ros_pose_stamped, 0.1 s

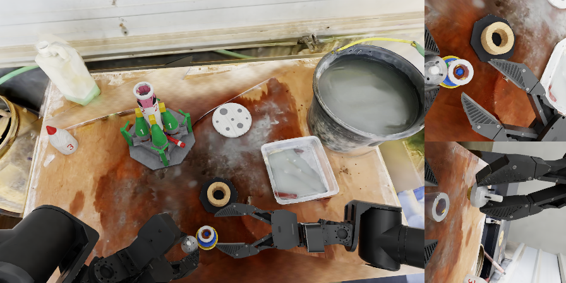R 250 -28 97, 8 98 -20, 98 -3 21, 59. L 215 46 138, 29 -40 -87, -81 -58 0, 35. Camera 155 -5 761, 44 -3 -90, -7 -100 0
right_pose: {position: {x: 0.2497, y: -0.0275, z: 0.0975}, orientation: {x: -0.508, y: -0.583, z: -0.509, w: 0.378}}
right_gripper: {position: 0.0592}
left_pose: {position: {x: 0.2146, y: 0.0455, z: 0.1375}, orientation: {x: 0.859, y: -0.443, z: 0.229, w: 0.117}}
left_gripper: {position: 0.0354}

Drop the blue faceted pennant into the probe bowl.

right_pose: {position: {x: 0.2396, y: -0.0315, z: 0.0877}, orientation: {x: -0.531, y: -0.539, z: -0.523, w: 0.393}}
right_gripper: {position: 0.0596}
left_pose: {position: {x: 0.2163, y: 0.0464, z: 0.1375}, orientation: {x: 0.859, y: -0.443, z: 0.229, w: 0.115}}
left_gripper: {position: 0.0000}
